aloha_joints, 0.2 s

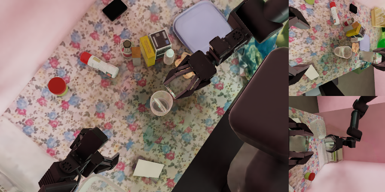R joints -36 -66 94 -119 -36 -23 3, 265 -26 243, 29 95 -16, 96 -29 1, 43. L joints -9 62 -31 -114 8 17 -66, 334 201 180, -8 -61 -79, -99 14 0, 89. Camera 205 189 1199, 12 -16 -98, -81 -59 0
[-0.163, 1.088, -0.545, -1.996, 0.143, 0.291, -1.154, 0.84, -0.631, -1.149, 1.647, -2.078, -0.633, -0.405, 0.050, 0.40]

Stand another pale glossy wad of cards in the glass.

[-0.163, 1.088, -0.545, -1.996, 0.143, 0.291, -1.154, 0.84, -0.570, -1.012, 1.642, -1.860, -0.621, -0.588, 0.094, 0.30]
